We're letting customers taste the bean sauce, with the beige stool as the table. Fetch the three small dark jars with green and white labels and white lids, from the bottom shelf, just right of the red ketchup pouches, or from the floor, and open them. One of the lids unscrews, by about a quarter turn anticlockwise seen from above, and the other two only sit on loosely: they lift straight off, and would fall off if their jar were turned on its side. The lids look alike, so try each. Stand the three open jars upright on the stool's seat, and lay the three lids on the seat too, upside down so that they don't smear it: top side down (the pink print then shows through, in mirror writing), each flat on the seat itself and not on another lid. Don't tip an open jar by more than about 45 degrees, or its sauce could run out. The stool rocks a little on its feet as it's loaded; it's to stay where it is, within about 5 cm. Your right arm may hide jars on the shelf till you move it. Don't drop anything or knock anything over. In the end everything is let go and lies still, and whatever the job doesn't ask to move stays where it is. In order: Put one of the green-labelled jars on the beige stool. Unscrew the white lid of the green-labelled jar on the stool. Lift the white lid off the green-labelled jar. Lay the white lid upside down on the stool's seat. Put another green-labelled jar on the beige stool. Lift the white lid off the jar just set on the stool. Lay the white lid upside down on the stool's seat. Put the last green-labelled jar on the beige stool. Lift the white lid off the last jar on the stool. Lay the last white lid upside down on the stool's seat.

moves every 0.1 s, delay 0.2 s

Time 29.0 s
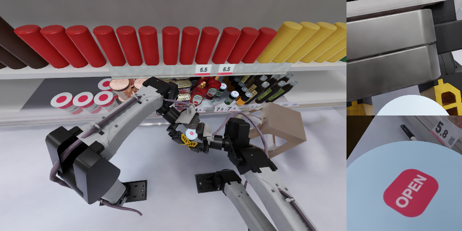C561 R519608283411536528530500595044 L526593281575544450446497416071

hold
hold
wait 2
L500500500500500500464
L500500500500500500464
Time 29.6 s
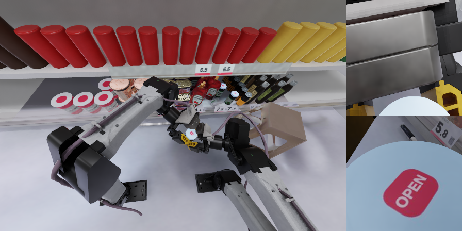C561 R519608283411536528530500595044 L526593281575543450445497416071

L500500500500500500483
L501500501501500499490
L500500501501500499490
L500500501501500499490
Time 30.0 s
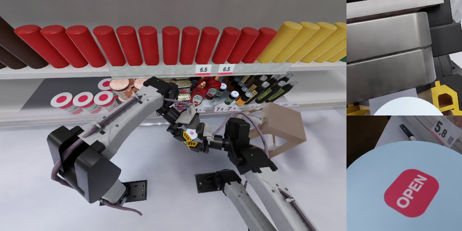C561 R519608283411536528531501595044 L526593280574543449445496416045

L500495501
L500491501
L501491501
L501493501
R500503499 L501494501
R500503498 L500494501
R500503498 L500494501
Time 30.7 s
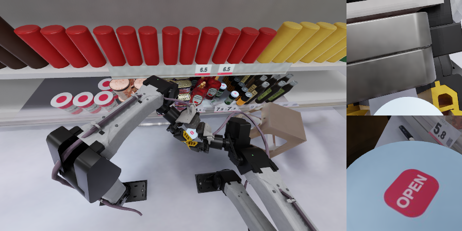C561 R519607284411536529531500595044 L526592280574544449445496416045

R500503498 L501494501
R500503499 L501495501
R500503499 L500495501
R500503498 L500495501
R500503499 L501495501
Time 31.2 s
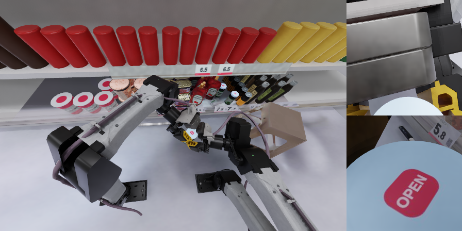C561 R519607283411536529531500595044 L526592280574544449445496417045

R500503499 L501496501
R500503499 L501496501
R500503499 L501496500
R500503499 L501496500
R500503499 L501496500
R500503499 L501497500
R500503499 L501497500
R500503499 L501497500
R500503499 L501497500
R500503499 L501497500
R500503499 L501497500
R500503499 L501500500499494499490
R500503499 L502503501499489499490
R498502497 L500504498497487500490
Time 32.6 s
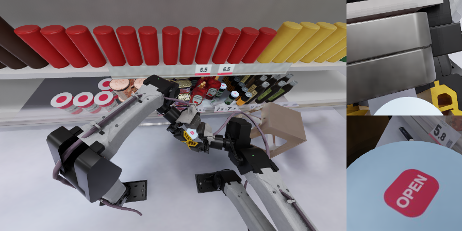C561 R519606284411535530531499595044 L526592280574544450445497416045

R495500494497497502490 L498502496495484502490
R495499493497497503490 L498501497494481502490
R495498493496496504490 L497501497494478503490
R494498492496496504490 L497501498493477505490
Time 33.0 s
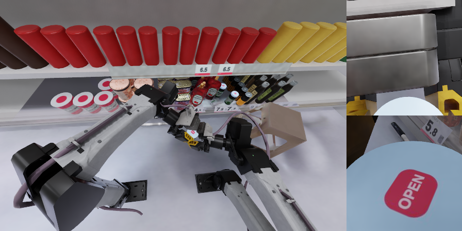C561 R520608285413537533533495594044 L527593282582542462457502410045

R494498492495496504490 L497502499492476506490
R495499493495497503490 L497503500493475506490
R496500494495498502490 L497504502494473506490
R497501496495499502490 L498505503495472506490
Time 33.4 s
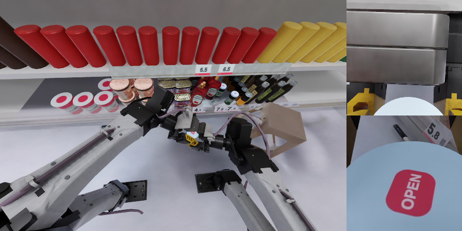C561 R520607285412536531531495595044 L527592282589540478476502403045

R497502497495500501490 L498505505495471506490
R498503498496501500490 L498506506495470505490
R499504500496501499490 L498507508496470505490
R499504501496502499490 L498507508496469504490
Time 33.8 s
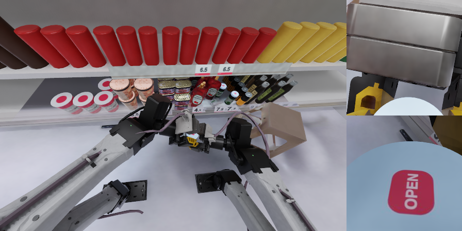C561 R519606283410533528529497596044 L527591281591541497497500400045

R500504502497502498490 L498507508497476504490
R500504502497502498490 L498507508497482503490
R500504503498503497490 L498507508497487502528
R500504503498503497490 L498507507498489502528
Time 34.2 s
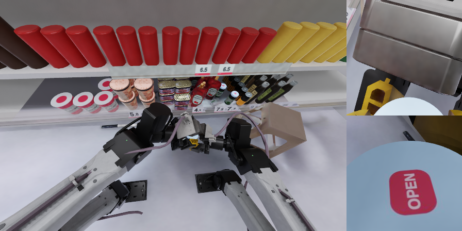C561 R519606282409532527528499596044 L527591282589543514516499401045

R501502504498503497490 L495512507498490504517
R503496507500504499490 L493517510498489506500
R502496507500504499490 L493516510499490506500
R502495506500503499490 L493515510500491506500
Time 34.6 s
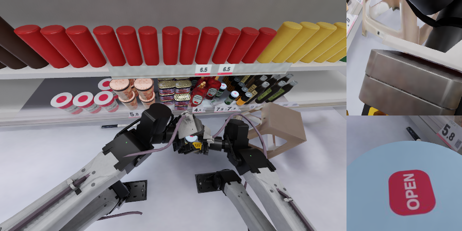C561 R518608281410534525527500596044 L528589281591540515518497402072

R501494505 L493515510501499505500
R500492503 L494513508501507505500
R499491502 L497511505502515504500
R499491501 L500506505503520502500
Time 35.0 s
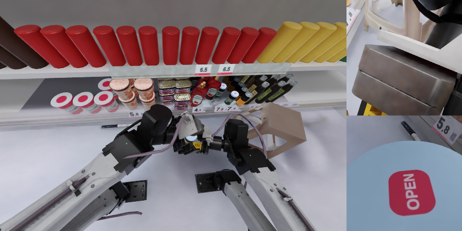C561 R519609283411537528530501595044 L527591281589542516520495402072

R499493501 L502497504506523499500
R500495500 L502494503507524497500
R500497499 L502494503507525496500
R500498499 L502494503507525495500
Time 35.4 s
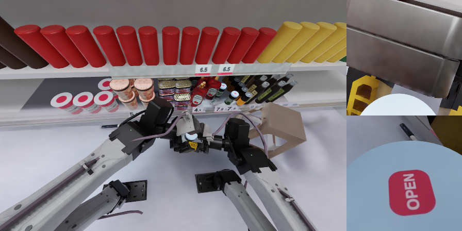C561 R519608283411536528531500595044 L526594281589547498503490401072

L502494504508525494500
L502494505509525493500
L502494506510525492500
L502495508511525491500
